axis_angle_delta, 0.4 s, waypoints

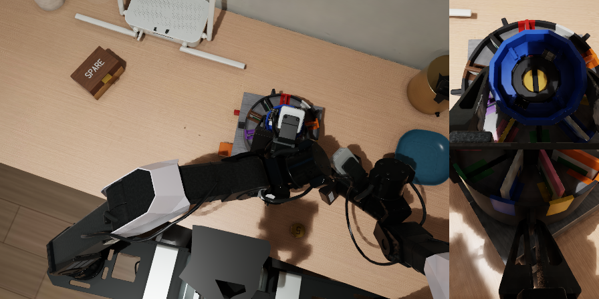R 299 -130 97, 46 74 -50, 85 -53 0, 6. L 349 -49 145, 81 -4 -59, -4 -100 0, 79. Camera 99 21 929, 22 5 -98, 21 -98 0

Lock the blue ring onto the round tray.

right position: 0.0 0.0 0.0; rotation: -0.65 -0.62 0.45 0.1; gripper: 0.0
left position: -0.5 0.0 1.5; rotation: 0.10 -0.99 -0.01 4.8; gripper: 3.8
